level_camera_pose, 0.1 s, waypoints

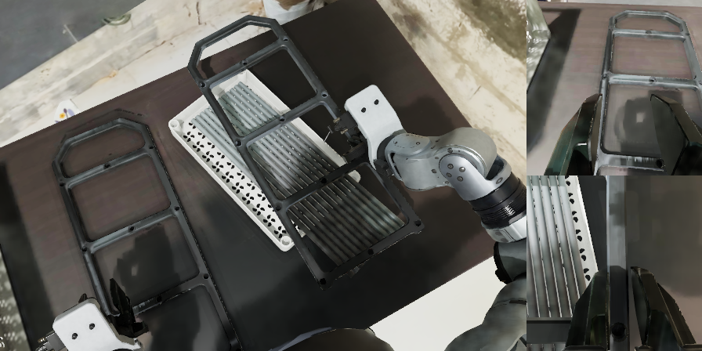R 148 622 288, -25 79 56, 86 -8 50, 14. L -221 611 55, -42 45 79, 88 -1 48, 35. Camera 729, 0 94 34, 100 0 0
R537655322475579556586492550014 L445653264458545579588499548035

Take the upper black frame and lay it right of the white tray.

R552653327476579557588494547000 L440652254455539580587500549036
